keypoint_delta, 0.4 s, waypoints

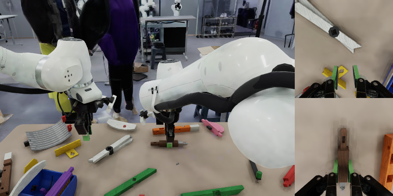R 78 552 719, 1 100 1, 1 -1 100, 21. L -226 461 655, 1 100 1, -2 1 -100, 32. Camera 567, -1 44 90, 100 2 0

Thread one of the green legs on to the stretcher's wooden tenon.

R503473498501500520500500479 L500500500500500505500500496
